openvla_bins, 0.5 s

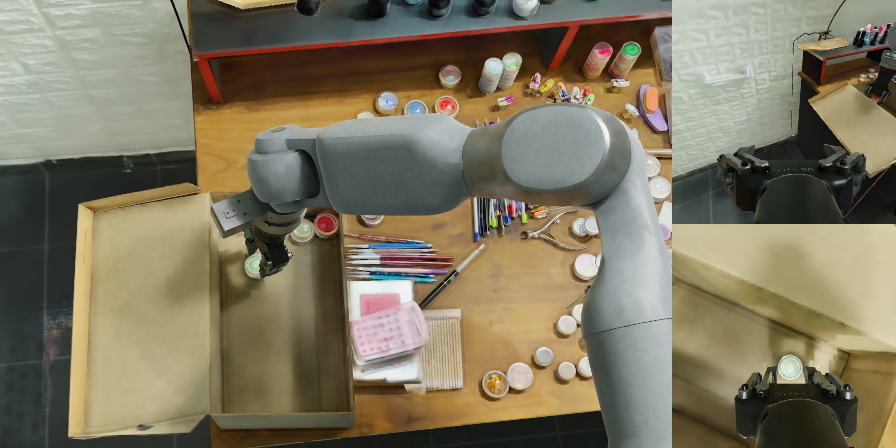R -118 60 1228, -22 42 88, -46 -84 29, 37. L -561 206 917, 23 -54 81, 96 28 -9, 102. Camera 1201, 0 -32 -95

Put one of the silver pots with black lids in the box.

136 106 74 128 128 127 121 128 128 128 128 128 128 255
